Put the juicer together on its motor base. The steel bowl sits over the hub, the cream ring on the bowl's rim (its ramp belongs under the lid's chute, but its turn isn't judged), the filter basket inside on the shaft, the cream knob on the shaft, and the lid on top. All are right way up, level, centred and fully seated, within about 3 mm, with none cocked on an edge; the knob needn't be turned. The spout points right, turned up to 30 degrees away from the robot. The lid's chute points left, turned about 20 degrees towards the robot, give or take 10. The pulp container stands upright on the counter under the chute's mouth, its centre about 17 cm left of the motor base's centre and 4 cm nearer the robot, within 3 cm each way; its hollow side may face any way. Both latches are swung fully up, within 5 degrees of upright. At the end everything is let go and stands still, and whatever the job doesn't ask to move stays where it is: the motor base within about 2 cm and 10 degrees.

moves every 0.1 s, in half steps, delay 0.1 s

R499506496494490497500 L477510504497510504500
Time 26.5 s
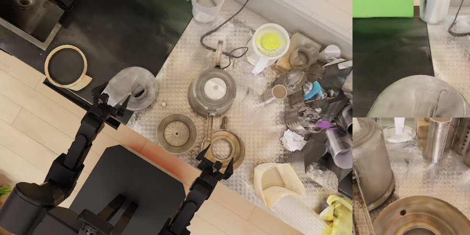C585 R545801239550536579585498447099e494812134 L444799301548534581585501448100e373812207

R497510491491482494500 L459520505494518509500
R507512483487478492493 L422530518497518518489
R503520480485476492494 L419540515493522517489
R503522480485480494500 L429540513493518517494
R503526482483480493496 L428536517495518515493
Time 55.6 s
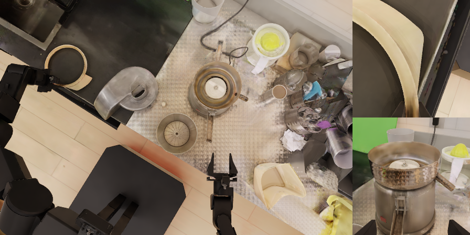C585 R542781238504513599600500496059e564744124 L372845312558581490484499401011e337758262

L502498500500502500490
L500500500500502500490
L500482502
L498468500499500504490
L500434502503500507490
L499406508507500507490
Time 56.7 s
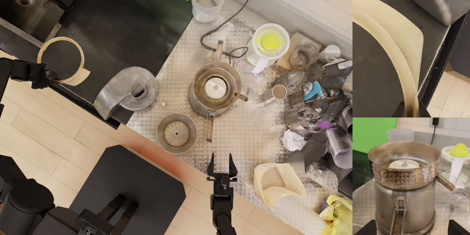C585 R542781238504513599600500496059e564744124 L379816311553584493490499401011e326751255

L565462484503506507490
L574468482502506500490
L549478486504508501490
L551476488504506501490
L560472489
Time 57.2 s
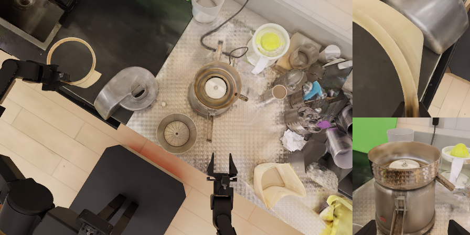C585 R542781238504513599600500496059e564744124 L392809308549587494489499401011e326746257

L580464480502506498490
L559474485503506496490
L560478481503508496490
L563476484
L584466481503506496490
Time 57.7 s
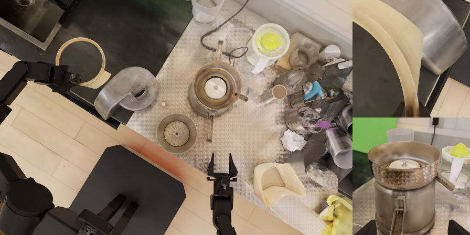C585 R542781238504513599600500496059e564744124 L405805306548587495491499400011e329747260

L563474484503506496490
L557476483502506498490
L561474484
L584464479503504496490
L564472480501506496490
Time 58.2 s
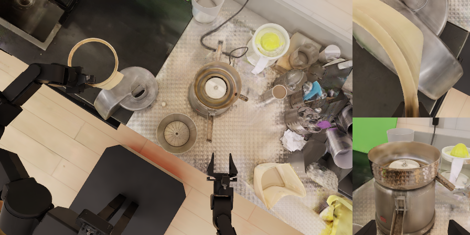C585 R542781238504513599600500496059e564744124 L420800304548588495492499400011e335750264

L558476481501508496490
L561474486
L582464481
L562472480503506496490
L555474483
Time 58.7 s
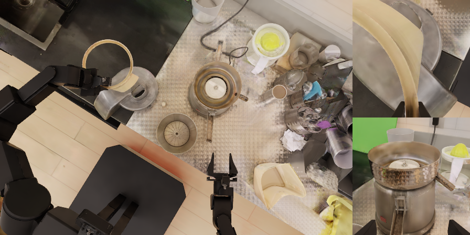C585 R542781238504513599600500496059e564744124 L435796300549587494491499400011e343755269

L557474485
L582462479503504496490
L562470480503506494490
L554474480503506496490e532484525
L555474487e540478531
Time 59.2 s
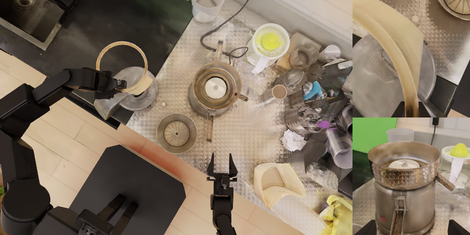C585 R542781238504513599600500496059e564744124 L448792298550587495492498400011e353759273

L572464483504506501490
L558470481503506496490
L556478481
L555476487e545476525
L576466484e562470532
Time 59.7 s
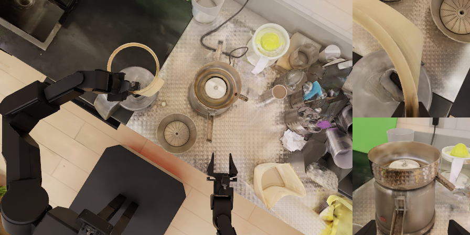C585 R542781238504513599600500496059e564744124 L461787295550587495492498400011e363757278

L553472488
L549480486
L556484489502498502490
L575470486e567468525
L555474489e547458524
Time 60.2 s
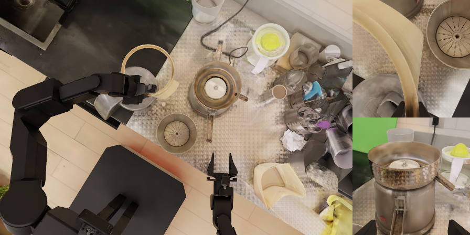C585 R542781238504513599600500496059e564744124 L476783291550586495492499400011e375755283

L543480495
L553488496
L578486484500500502490
L557484487
L549488496e545466511
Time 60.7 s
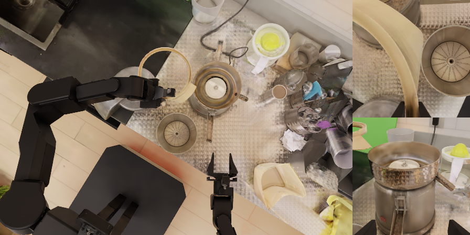C585 R542781238504513599600500496059e564744124 L492779287550586494491498400011e390751286

L553494500504496501490e551462510
L570490493
L555490487
L550498492504498503490
L555498501504494503490
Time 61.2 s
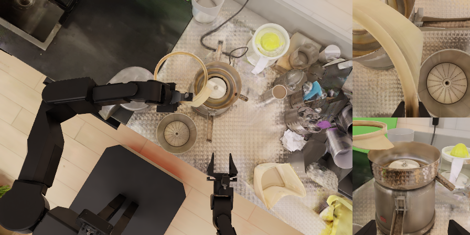C585 R542781238504513599600500496059e564744124 L505778285550586495493498400011e403747287

L574494492e574472494
L556492489e555470497
L549494498504498503490
L554498503504494501490
L574498492
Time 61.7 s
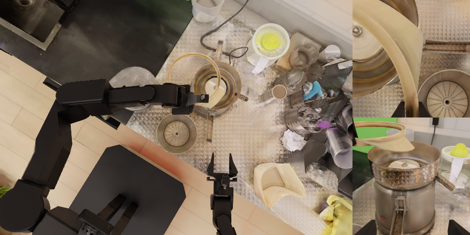C585 R542781238504513599600500496059e564744124 L519779283550586497496498400011e416744285

L553492488
L542500501
L537508510504496503490
L540514504504496503490
L539506494
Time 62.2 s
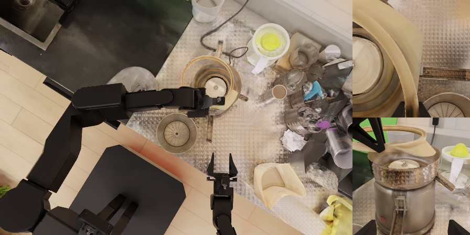C585 R542781238504513599600500496059e564744124 L532781280550586497498498400011e428743281

L528502501
L513498510
L509498509
L509502508
L512504504
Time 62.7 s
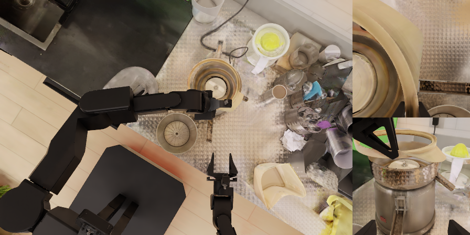C585 R542781238504513599600500496059e564744124 L537784279550586497498498400011e434743278

L510504502
L510506502
L508508503
L506506503
L502504502
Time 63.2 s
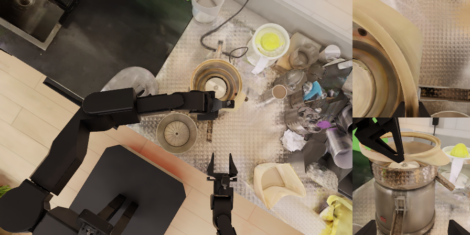C585 R542781238504513599600500496059e564744124 L540786279551586498498498400011e437743277

hold
hold
hold
hold
hold
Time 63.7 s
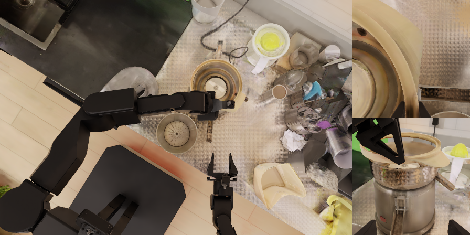C585 R542781238504513599600500496059e564744124 L540786279550587498498499400011e437743277

hold
L502496500
L502496502
L502496502
L502496502
L502494500
L502494500
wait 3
L504504499
L506508499
L506514499500498502490
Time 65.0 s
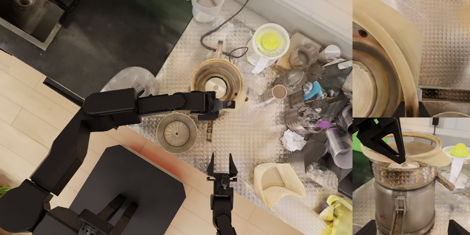C585 R542781238504513599600500496059e564744124 L540786279550586499497500400011e437742276

L502510500
L500508500
L498506502
L498506502
L498506500
L498506500
L498506500
L498506500
L498506500
L498506500
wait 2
L500506500
L500512500
L500518500
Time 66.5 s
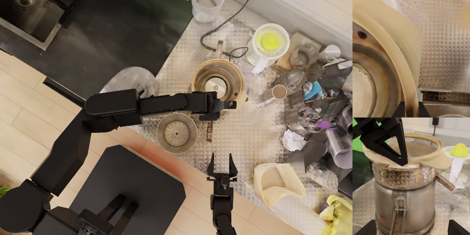C585 R542781238504513599600500496059e564744124 L541787279550587499498500400011e439742276

L501522496
L499522492
L500520488
L500514490
L498512489
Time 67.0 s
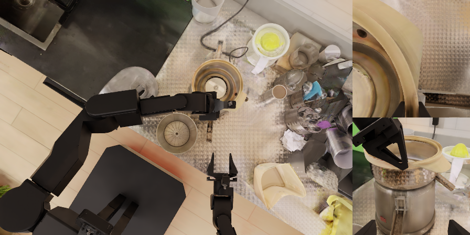C585 R542781238504513599600500496059e564744124 L541790280550586500499501400011e439744275

L500510490
L499506492
L499504492
L499504492
L499506494
L499506494
L499506494
L499506494
L499506494
L499506494
L499506494
L499504496
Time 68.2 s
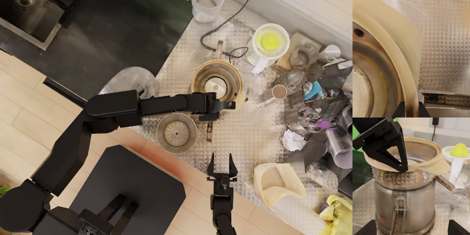C585 R542781238504513599600500496059e564744124 L541791279550587500499500400011e439744275

hold
hold
hold
L500500498500502502518
L500500498500502502518
L502498498500500500516
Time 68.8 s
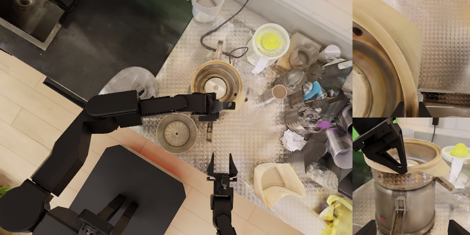C585 R542781238504513599600500496059e564744124 L541792279549587499498500400019e439744275

L504496501
L502496502
L500496502
L502496502
L491482503
L483466503
L479446505
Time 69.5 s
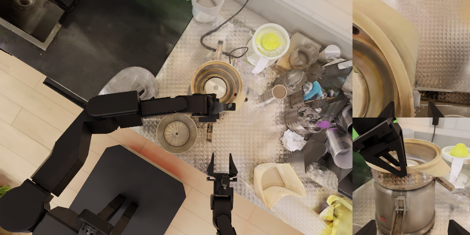C585 R542781238504513599600500496059e564744124 L540791278548588499498500400028e438744275

L474440512
L472412512
L466394509499496494500
L453434505488486496500
L441484499480478499500
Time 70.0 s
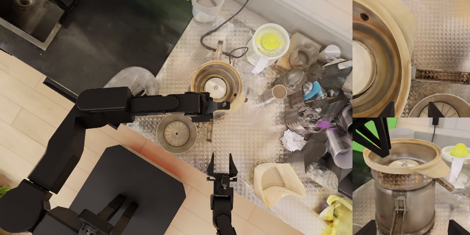C585 R542781238504513599600500496059e564744124 L532779277546589499502498400028e431743280

L438530494476476500500
L441552487475478502500
L461530492484486501500
L462522494484486499500e464512508
L456526497480478501500e456516507
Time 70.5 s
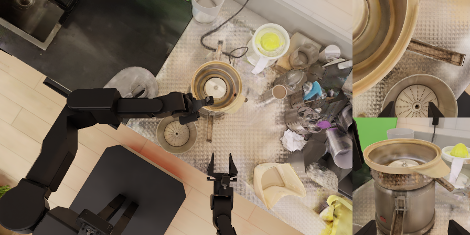C585 R542781238504513599600500496059e564744124 L520787275545589491520480404028e420752281

L456528507489484504500
L458540495483484503500
L455540491477480502500
L460528496484484501500
L457528505486482502500e457518501
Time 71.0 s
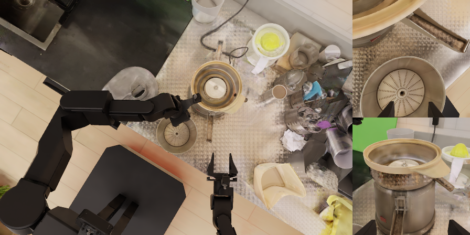C585 R542781238504513599600500496059e564744124 L510797273543589485537468413028e412758281

L458528499482478499500e456522499
L461526504488484502500
L454540497481482503500
L456534497479476503500
L461526502484482501500
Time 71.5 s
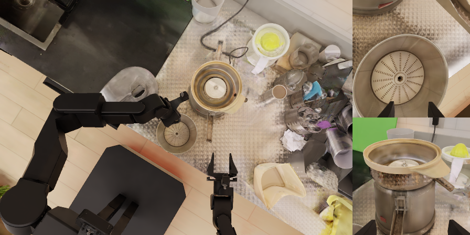C585 R542781238504513599600500496059e564744124 L501805271543588479551457425028e404765280

L459532504484482501500
L457532503480476501500
L459528504486482502500
L457534501485482504505
L459528502482478501505
